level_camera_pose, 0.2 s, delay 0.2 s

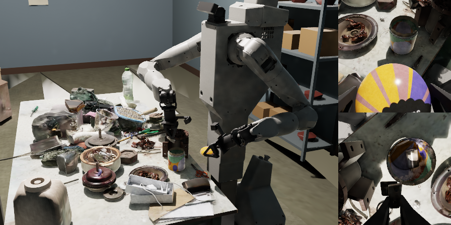R 16 753 1712, 11 99 -2, -28 1 -96, 13. L 189 750 1545, -70 57 43, 53 -1 85, 87. Camera 912, 0 34 94, 100 0 0
R504688678511599498472501404013 L547687636430557543553499585087

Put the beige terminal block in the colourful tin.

R510691669509600499474501403000 L547687636430557543553499585046
